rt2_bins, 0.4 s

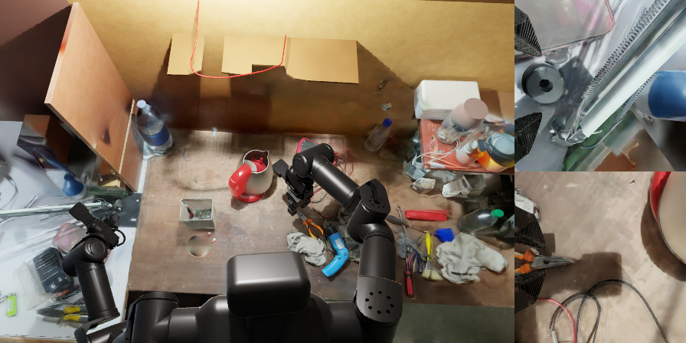R 393 -166 59, -14 -9 -99, 57 -82 -1, 28. L 366 568 63, 35 35 -87, 71 -70 0, 68. Camera 39 19 1462, 34 -2 -94, -4 -100 1

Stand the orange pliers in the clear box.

0 128 127 118 126 128 128 176 128 128 128 128 128 128 72
